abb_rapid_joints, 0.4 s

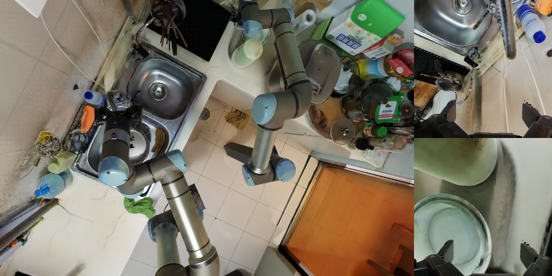R joints 75 -40 56 -101 -104 26, 761 -397 259, -17 -20 -96, 61 74 -26, 87. L joints 87 -97 100 -136 -102 12, 594 307 648, 65 -23 -72, 33 95 -1, 87. Camera 478 213 1555, -14 -15 -98, -39 -90 19
T_ROB_R: MoveAbsJ [74.6,-39.9,56.5,-100.6,-104.4,25.9], vmax, fine, tool0;
T_ROB_R: g_MoveTo 87.3;
T_ROB_L: MoveAbsJ [87.0,-96.9,99.6,-135.5,-102.0,11.9], vmax, fine, tool0;
T_ROB_L: g_MoveTo 87.2;

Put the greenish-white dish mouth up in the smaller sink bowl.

T_ROB_R: MoveAbsJ [74.5,-39.6,56.7,-101.1,-104.4,26.2], vmax, fine, tool0;
T_ROB_R: g_MoveTo 47.6;
T_ROB_L: g_MoveTo 87.6;
